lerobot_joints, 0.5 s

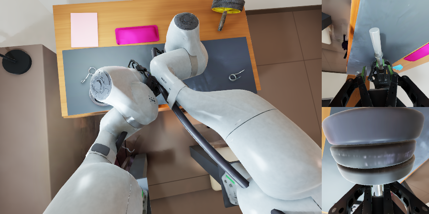R joints 48 47 -29 -84 28 122 69, 631 16 72, -4 3 -100, -84 -55 2, 28. L joints -12 11 -6 -131 -50 156 -92, 564 95 150, 23 -42 -88, 88 47 0, 65. Camera 396 136 737, 7 -8 -99, -14 -99 7
{"right_j1.pos": 48.2, "right_j2.pos": 46.8, "right_j3.pos": -28.6, "right_j4.pos": -84.5, "right_j5.pos": 28.2, "right_j6.pos": 122.5, "right_j7.pos": 68.8, "right_grip.pos": 32, "left_j1.pos": -11.6, "left_j2.pos": 11.1, "left_j3.pos": -6.5, "left_j4.pos": -130.6, "left_j5.pos": -49.7, "left_j6.pos": 155.7, "left_j7.pos": -91.6, "left_grip.pos": 75}

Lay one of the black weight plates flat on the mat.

{"right_j1.pos": 48.2, "right_j2.pos": 46.8, "right_j3.pos": -28.6, "right_j4.pos": -84.5, "right_j5.pos": 28.2, "right_j6.pos": 122.5, "right_j7.pos": 68.8, "right_grip.pos": 0, "left_j1.pos": -11.5, "left_j2.pos": 17.6, "left_j3.pos": -8.1, "left_j4.pos": -127.7, "left_j5.pos": -53.9, "left_j6.pos": 160.2, "left_j7.pos": -89.7, "left_grip.pos": 74}
